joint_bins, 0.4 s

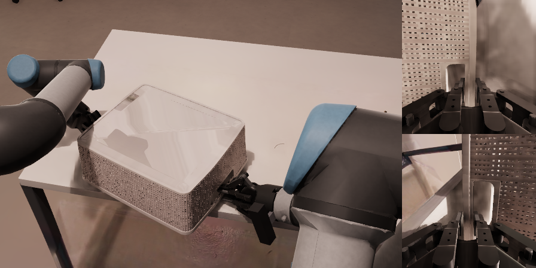R joints -185 -41 116 -202 -30 -141, 603 50 38, 37 84 -41, 14 38 91, 16. L joints -165 -21 38 -56 -139 238, 697 383 36, -30 -86 -41, 12 39 -91, 16. Camera -61 -50 811, 73 18 -66, 24 -97 0

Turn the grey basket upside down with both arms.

127 127 129 131 129 125 93 128 130 123 132 128 129 93
